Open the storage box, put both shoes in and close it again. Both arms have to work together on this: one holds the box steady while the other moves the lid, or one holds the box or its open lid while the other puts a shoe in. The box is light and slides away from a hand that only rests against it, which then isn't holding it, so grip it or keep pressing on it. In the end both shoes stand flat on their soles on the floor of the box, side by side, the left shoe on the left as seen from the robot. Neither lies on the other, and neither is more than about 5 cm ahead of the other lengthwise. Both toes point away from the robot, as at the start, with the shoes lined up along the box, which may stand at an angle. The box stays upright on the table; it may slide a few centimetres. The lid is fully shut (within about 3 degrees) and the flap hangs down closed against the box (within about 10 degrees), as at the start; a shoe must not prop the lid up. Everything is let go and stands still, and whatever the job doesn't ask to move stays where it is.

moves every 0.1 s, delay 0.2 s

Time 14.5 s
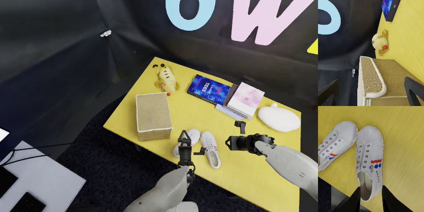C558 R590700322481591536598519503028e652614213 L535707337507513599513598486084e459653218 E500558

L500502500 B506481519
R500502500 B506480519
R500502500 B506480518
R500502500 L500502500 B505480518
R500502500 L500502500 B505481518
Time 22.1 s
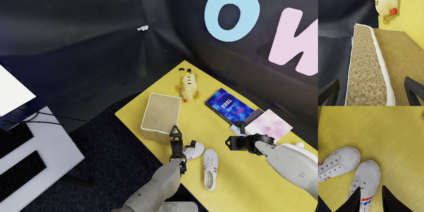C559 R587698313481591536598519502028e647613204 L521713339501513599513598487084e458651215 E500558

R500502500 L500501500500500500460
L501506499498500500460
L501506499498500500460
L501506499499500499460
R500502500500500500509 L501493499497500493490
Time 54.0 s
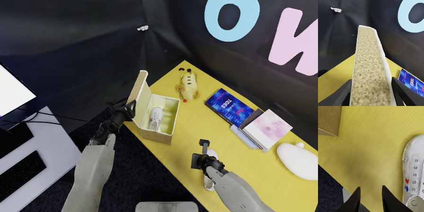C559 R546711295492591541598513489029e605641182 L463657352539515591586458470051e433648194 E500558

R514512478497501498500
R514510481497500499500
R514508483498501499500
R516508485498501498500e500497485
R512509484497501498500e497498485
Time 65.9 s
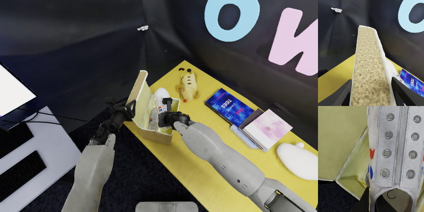C559 R498687345461575553592528528006e590644234 L463657352539515591586458471051e433648194 E500558

R502494511503502498494
R502496507502502499494
R500495505
R500495505
R500496505
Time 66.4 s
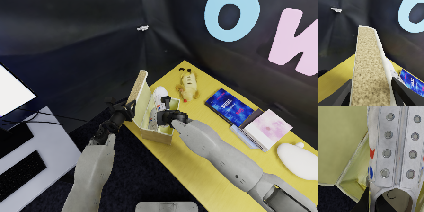C559 R497686347462575553592527528006e590643237 L463657352539515591586458471051e433648194 E500558

R500496505
R500496504
R500497504
R500499503
hold
hold
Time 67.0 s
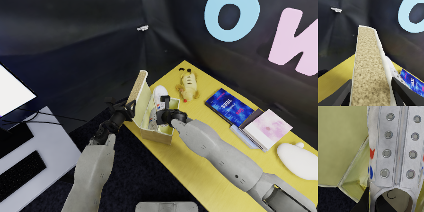C559 R496685348461574554592528528006e590643238 L463657352539515591586458471051e433648194 E500558

R501502500
R501502500
R500502500
R500502500
R500502500
hold
R500502500
R500502499
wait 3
R500502500
hold
hold
R499509502498499499494
R498517504496499497494
R498526503495499495494
R497532499495500495494
R498533497494501494494
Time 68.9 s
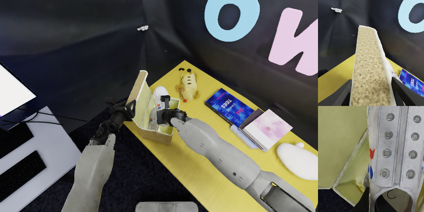C559 R498689349464577552593525527006e588643239 L463657352539515591586458471051e433648194 E500558

R498533496492502492494e487500512
R498530497491502492494e484499515
R498525501491502493494
R500522504492507494494
R499521502493510495494
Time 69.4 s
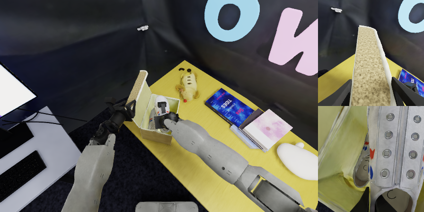C559 R497705347476587542596516522006e581642243 L463657352539515591586458471051e433648194 E500558

R497522500492512496494
R496524499492514497494e470501504
R495524499493514498494e470500505
R495522502494513498494 L501502500
R495520504496512499494
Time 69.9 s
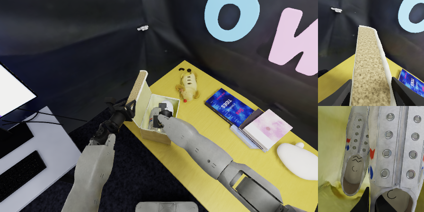C559 R499715349491594534600509499006e568643246 L463657352539515591586458471051e433648194 E500558

R493518502497510500494
R498518500497506500494 L500502500
R503520499498503500494
R507519500498502499494
R509519500498502499494
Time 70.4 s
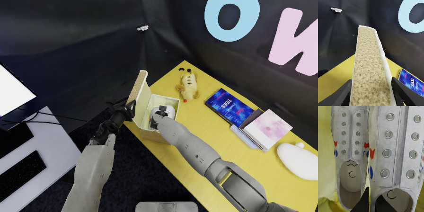C559 R498723349498596529598507482006e557642247 L463657352539515591586458471051e433648194 E500558

R507518500498502498494
R502515500e488499503
R501515500498500497494 L500502500
R501516499497500496494
R500515499497500496494
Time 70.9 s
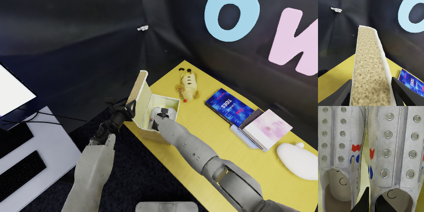C559 R501732350500596527597506479006e554640250 L463657352539515591586458470051e433648194 E500558

R501512501498501496494 L500502500
R501509501499500497494
R501508501499500497494
R501509500499500497494 L499502500
R500508501499500497494
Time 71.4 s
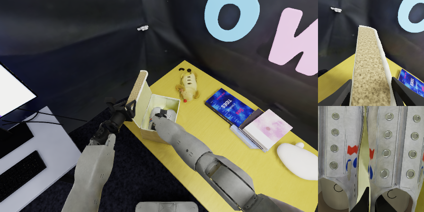C559 R500737350505597523597501477006e548637253 L464657352539515591586458470051e433648194 E500558

R501509500498500497494
R501509500498500496494
R501506500
R502505499
R503505498
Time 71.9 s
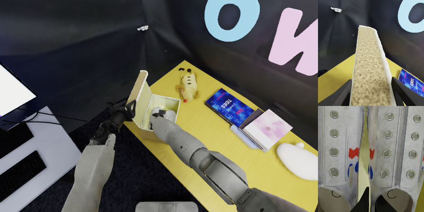C559 R500739350510597522597495477006e543634257 L464657352539515591586457470051e433648194 E500558

R503504498
R503504499
R504505498
R502504499
R502503500
R502503500
R502503500
R502503500
R502503500
R501502499
R501502499
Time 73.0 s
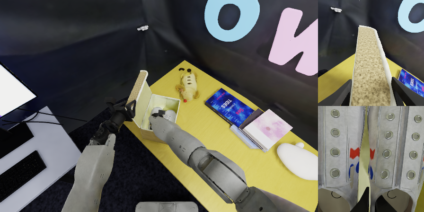C559 R500739350511597522597494477006e542634257 L464657352539515591586457470051e433648194 E500558

R501503499
R501503499
R501502499
R500502499
R500502499
R500502500
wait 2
R500502499
R500502499
hold
R499501501500500501514
R500501501500500501511
R501502500500500500509
R499502499
R496501499 L501502500
R497501500
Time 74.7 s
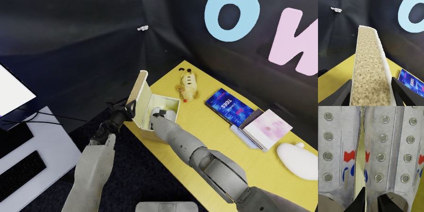C559 R501740351510597522597495477015e543634257 L464657352539515591586458470051e433648194 E500558

R499495500
R500489499501500501500
R500485500504501505500
R504486499506502508500
R506486500509502510500
R505485501512501511500
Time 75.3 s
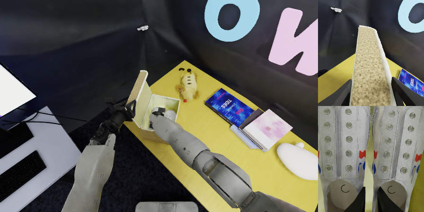C559 R498733352506596526597500477016e548637253 L463657352539515591586458470051e433648194 E500558

R502485501511499509514
R501486501509498505514
R499486503508497504508
R497485504509497504500
R498473503512495505500
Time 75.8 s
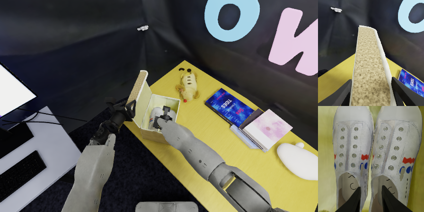C559 R500725353493591540596517478028e560643244 L463657352539515591586458471051e433648194 E500558

R501464502514493505500
R511459499513493504500e531508478
R518457499511494503500e531507478
R513469495507496502500
R508480495505496502500
